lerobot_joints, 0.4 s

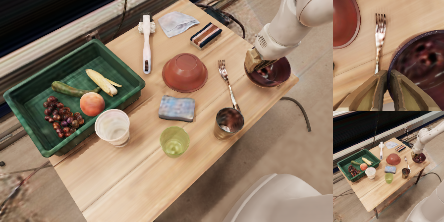R joints -22 30 45 116 -33 39 -107, 417 -191 96, 14 8 -99, -45 -88 -14, 8. Camera 297 271 618, 33 -31 -89, -69 -72 -1
{"j1.pos": -21.9, "j2.pos": 29.9, "j3.pos": 45.2, "j4.pos": 115.6, "j5.pos": -32.6, "j6.pos": 39.3, "j7.pos": -107.2, "grip.pos": 5}

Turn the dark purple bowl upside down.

{"j1.pos": -33.5, "j2.pos": 27.2, "j3.pos": 49.0, "j4.pos": 119.5, "j5.pos": -33.9, "j6.pos": 21.6, "j7.pos": -105.5, "grip.pos": 0}
